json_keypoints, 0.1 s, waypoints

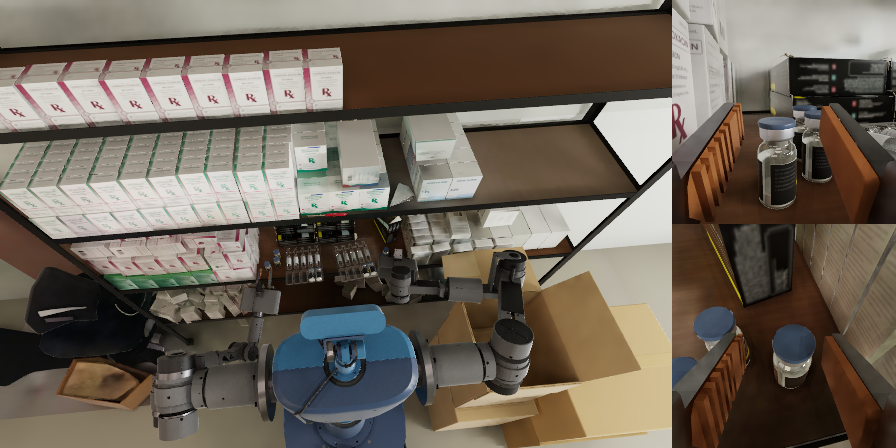R 474 -248 66, 80 -18 -57, -21 -98 0, 33. L 455 255 53, 95 -20 26, -20 -98 -1, 32. Camera -175 25 1278, 56 -4 -83, -9 -100 -1
{"right": {"points": [377.5, -226.8, 134.8, 479.2, -222.1, 66.0, 467.8, -274.1, 66.1]}, "left": {"points": [341.1, 278.6, 22.7, 449.4, 229.5, 53.2, 459.9, 280.8, 53.7]}}

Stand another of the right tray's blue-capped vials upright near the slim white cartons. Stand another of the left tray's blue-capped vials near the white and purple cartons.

{"right": {"points": [374.8, -225.2, 139.1, 476.6, -221.2, 70.4, 464.9, -273.1, 70.6]}, "left": {"points": [341.1, 279.1, 23.3, 449.5, 229.4, 53.1, 460.2, 281.2, 53.6]}}
